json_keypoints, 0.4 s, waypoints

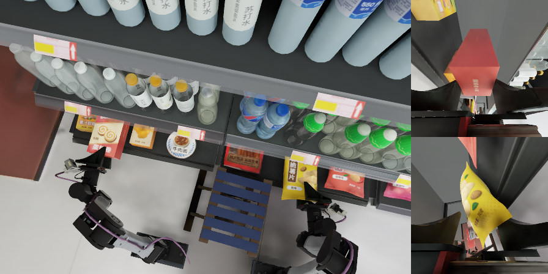R 379 -287 43, 96 12 -26, -26 -3 -97, 87. L 333 555 136, 100 9 -1, 1 2 100, 69. Camera 218 113 1262, 23 5 -97, 22 -97 0
{"right": {"points": [263.6, -301.2, 74.4, 392.4, -285.8, 94.9, 364.8, -288.9, -8.5]}, "left": {"points": [213.6, 543.9, 136.7, 333.4, 555.8, 180.3, 332.7, 554.4, 90.8]}}

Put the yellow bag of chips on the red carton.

{"right": {"points": [263.6, -301.4, 74.5, 392.4, -285.7, 94.9, 364.7, -288.9, -8.4]}, "left": {"points": [210.9, 437.5, 199.1, 325.4, 399.9, 231.2, 324.4, 400.5, 163.0]}}
